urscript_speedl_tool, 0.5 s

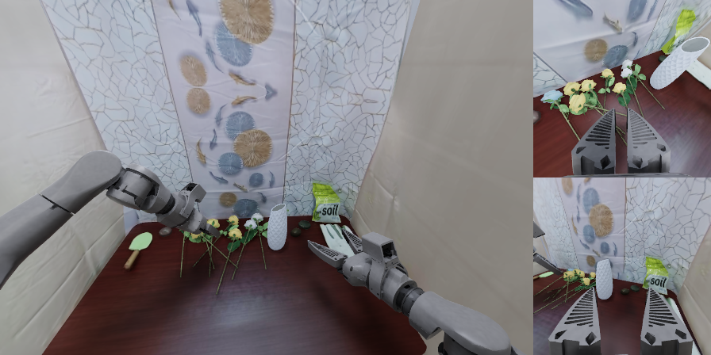R 185 463 424, -35 30 89, 93 0 37, 114. L -191 516 499, 29 86 41, 90 -9 -43, 25. Base. Camera 647, 0 50 87, 100 1 0

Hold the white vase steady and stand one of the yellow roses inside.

speedl(in_tool([-0.011, -0.047, 0.091, 0.26, 0.03, -0.08]), a=5) # right
rq_move(12) # right
speedl(in_tool([0.012, -0.061, 0.034, 0.04, -0.57, 0.04]), a=5) # left
rq_move(201) # left
set_base([0.000, 0.000, 0.000])
